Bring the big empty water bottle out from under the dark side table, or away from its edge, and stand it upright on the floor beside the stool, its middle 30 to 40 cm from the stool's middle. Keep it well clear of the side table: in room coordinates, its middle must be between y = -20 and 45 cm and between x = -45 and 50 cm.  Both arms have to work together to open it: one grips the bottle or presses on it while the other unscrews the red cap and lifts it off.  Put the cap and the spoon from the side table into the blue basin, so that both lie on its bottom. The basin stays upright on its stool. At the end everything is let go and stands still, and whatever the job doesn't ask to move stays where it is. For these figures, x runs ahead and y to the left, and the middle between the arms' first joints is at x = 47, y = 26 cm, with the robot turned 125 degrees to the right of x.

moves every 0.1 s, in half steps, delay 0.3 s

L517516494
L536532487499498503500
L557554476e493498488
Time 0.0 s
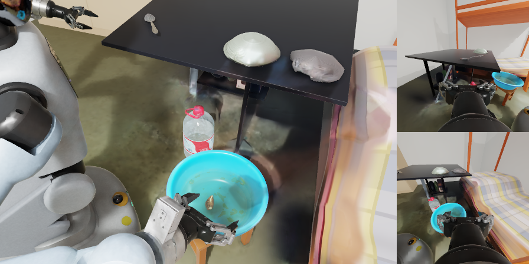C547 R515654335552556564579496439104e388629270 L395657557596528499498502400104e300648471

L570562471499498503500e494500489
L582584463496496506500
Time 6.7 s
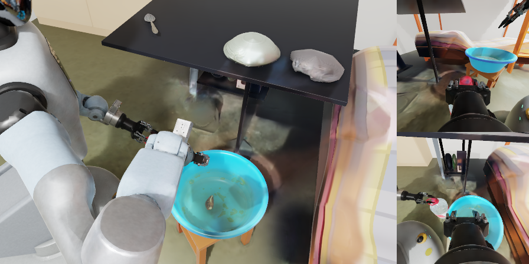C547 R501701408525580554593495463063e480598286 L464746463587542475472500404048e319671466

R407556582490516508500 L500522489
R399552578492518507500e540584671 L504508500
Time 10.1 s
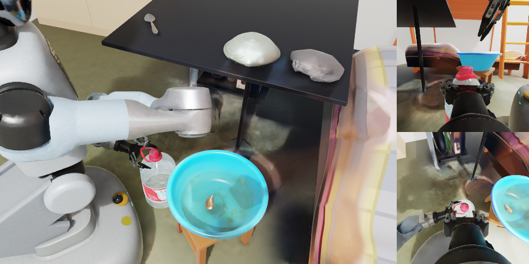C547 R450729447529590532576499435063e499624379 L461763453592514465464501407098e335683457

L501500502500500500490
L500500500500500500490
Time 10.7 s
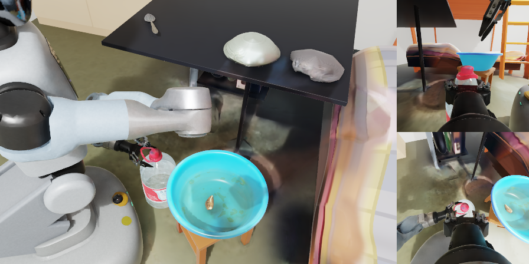C547 R450729447529590532576499435063e499624379 L461763453593514465465501406082e335683457

L500502500500500500495
L498502501500500500505
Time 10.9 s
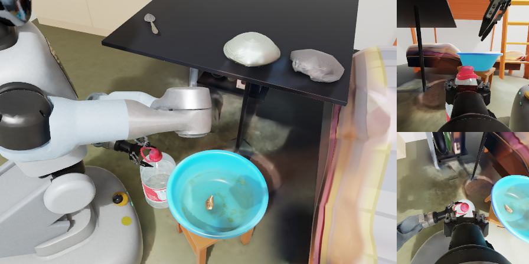C547 R450729447529590532576499435063e499624379 L461763453593514465465501406081e335683457

hold
R506518504
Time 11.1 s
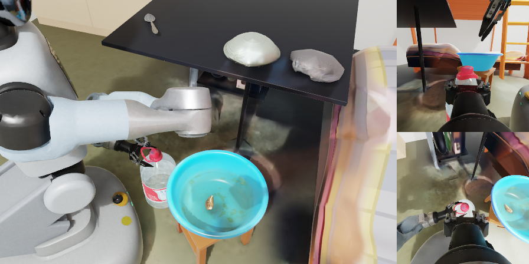C547 R450729447529590532576499435063e499624379 L461763453593514465465501406081e336683457

R512536508
R519558512498502501500e490508519
R523568517e489510521
R531570520
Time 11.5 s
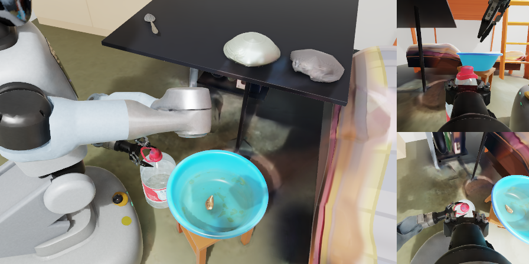C547 R450731448529590532576499435063e498625379 L461763453593514465465501406080e336683457

R529572519
R522562518
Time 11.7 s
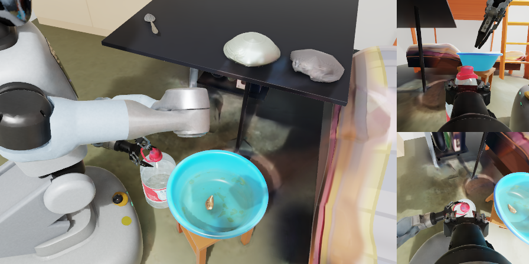C547 R451737449528591532576499435063e498626380 L461763453593514465465501406080e336683457

R519552516
R513534512
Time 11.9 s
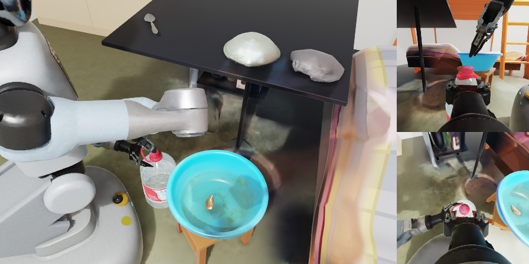C547 R454744451528591531576499435063e496628382 L461763453593514465465501406080e336683457

R509524507
R502512506500500500460
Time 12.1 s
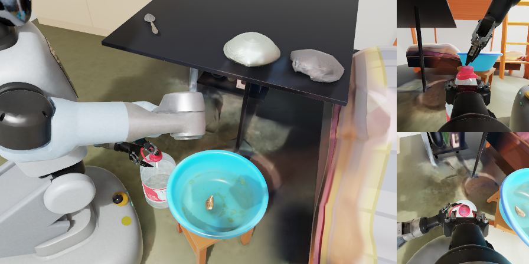C547 R456749453529591531576499435063e495631382 L461763453593514465465501406080e336683457

R498506501500500500460
R497502499500500500460
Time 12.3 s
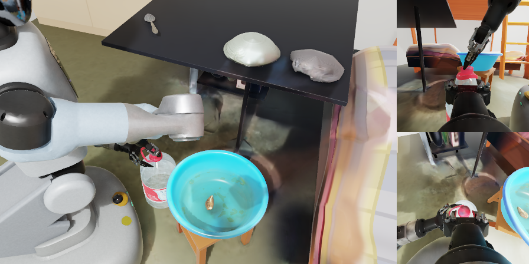C547 R457752454529591531576498435063e495633382 L461763453593514465465501406080e336683457

R497500499500500500460
R497500499500500500460
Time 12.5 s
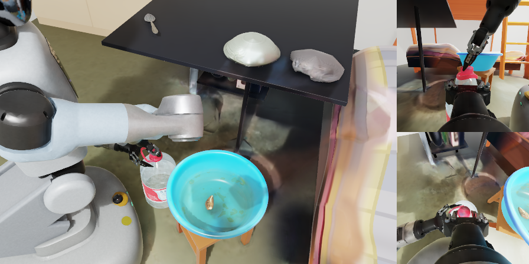C547 R458753455529591531576498434050e494633383 L461763453593514465465501406080e336683457

R497500499500500500460
R497500499500480500490
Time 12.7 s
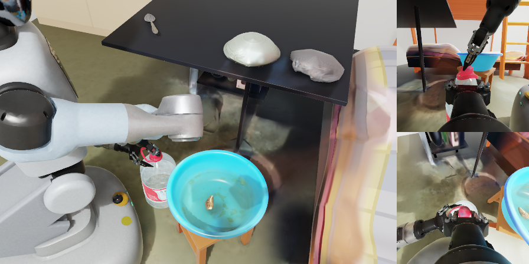C547 R458753455529591531576498434047e494633383 L461763453593514465465501406080e336683457

R498500501500462500490
R497500499501438502490
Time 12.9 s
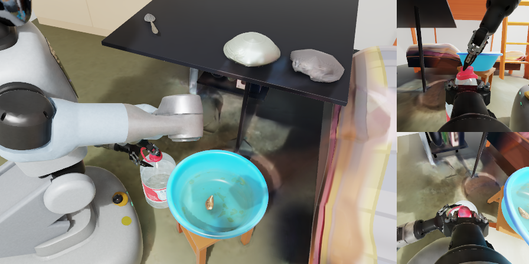C547 R458753455529591531576498434047e494633383 L461763453593514465465501406080e336683457

R497500499500420500490
R499498496500406500490
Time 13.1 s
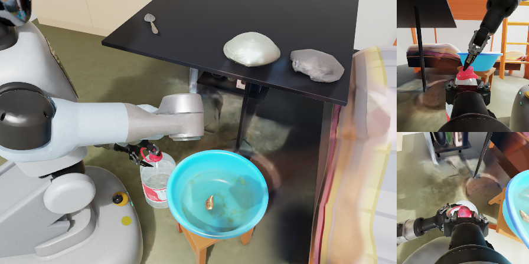C547 R458753455526590534581498442047e495631382 L461763454593514465465501406080e336683457

R498498494498400501490e519434482
R500498496498400501490e513452484
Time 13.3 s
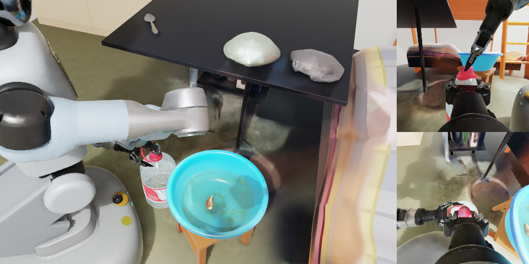C547 R457753455517590540593498464047e498625381 L461763454593514466465501406080e336683457

R499500498498402501490
R501500497500402500490
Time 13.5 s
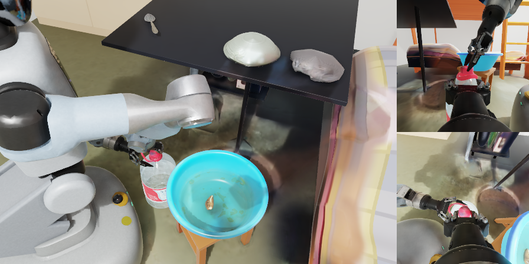C547 R457753455502590543600498499047e500617380 L461763454593514465465501406080e336683457

R501498497500402500490e488490530
R502498499498410501490e489514521
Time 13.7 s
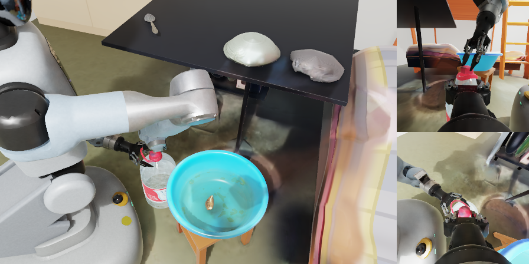C547 R457753454486590541594499535047e501612379 L461763453593514465465501406080e336683457

R503502501498418501490
R503504501500430500490
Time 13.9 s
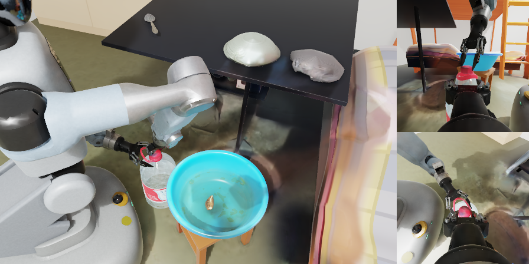C547 R456753454472590533574498567047e499608384 L461763453593514465465501406080e336683457

R503504501499444498490e486532520
R502502499499472498490e504534488
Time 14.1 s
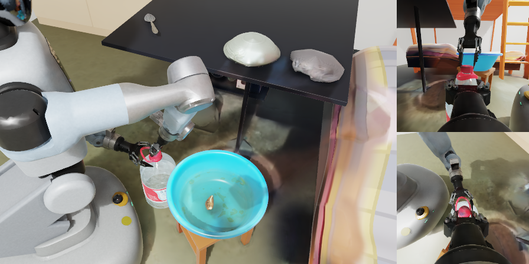C547 R456752454463590522549499587047e498609386 L461763453593514465465501406079e336683457

R501496502
R501488502
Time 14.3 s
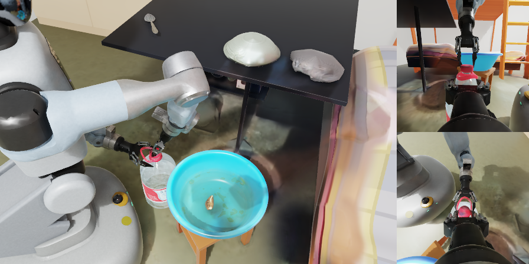C547 R456752454459590512526499597047e496610390 L461763453593514465465501406079e336683457

R500482500e513508472
R501486502e513510472
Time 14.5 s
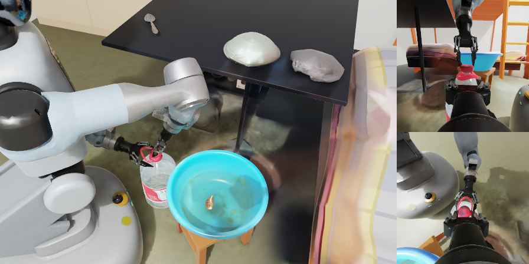C547 R456752454458590509518499598047e496613390 L461763453593514465465501406079e336683457

R499494503
hold
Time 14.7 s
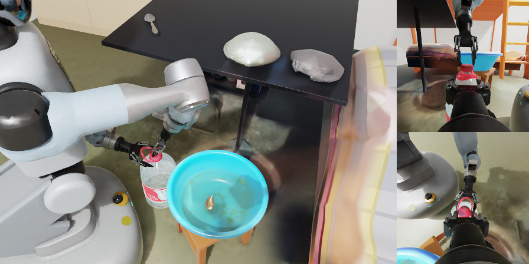C547 R457751453459591509518499598047e496613388 L461763453593514465465501406079e336683457

hold
R501474502
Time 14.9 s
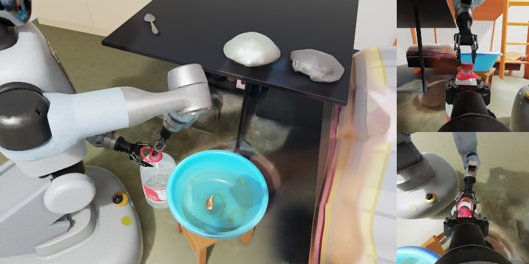C547 R457750453458591509519499598047e497614386 L461763453593513465465501406079e336683457

R501452502
R507422495500504500490e525464452
R515406488500506500490e530460433
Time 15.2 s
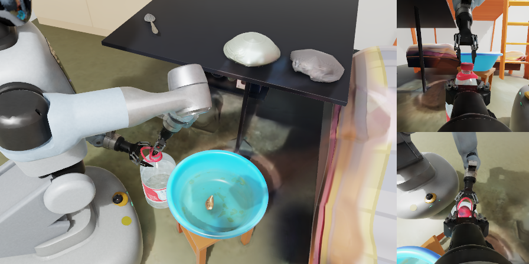C547 R457749453458591509519499598047e498614386 L461763453593513465465501406079e336683457

R542410465503516501490 L500502500501500502524
R566422441503526501490 L500502500501500502524e501504485
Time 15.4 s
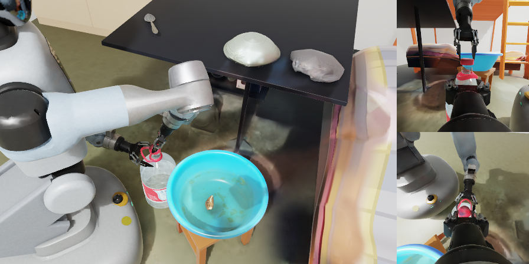C547 R457744453459591509519499598047e499611383 L461763453593513465465501406079e336683457

R589458418500534500490 L500500500500500500519e502504482
R591484412500536500490 L503492501499498498506
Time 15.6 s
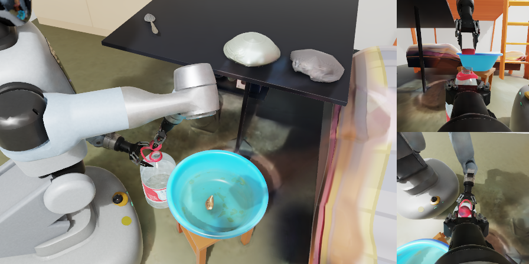C547 R459735451459590510523499597047e502607375 L461763453593514465465501406082e336683456

R595498407498538501490e507496371 L501496502
R598498408500538500490e497500373
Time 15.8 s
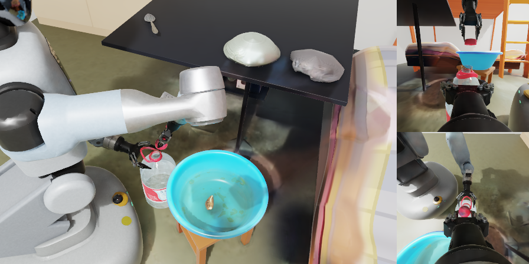C547 R468728445460590516533499594047e505602364 L461764453592515465465501406100e336684455

R597498410500538500490
R597500410500538500490
